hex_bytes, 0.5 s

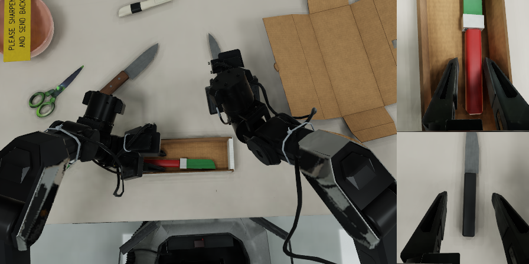R 56 839 269, -18 71 69, 97 1 24, 43. L -84 889 106, 71 70 -12, -2 -15 -99, 27. Camera 909, 0 98 19, 100 0 0

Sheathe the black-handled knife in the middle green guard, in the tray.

8038007FD80080080097A7CC8AC4949F87C8674A77
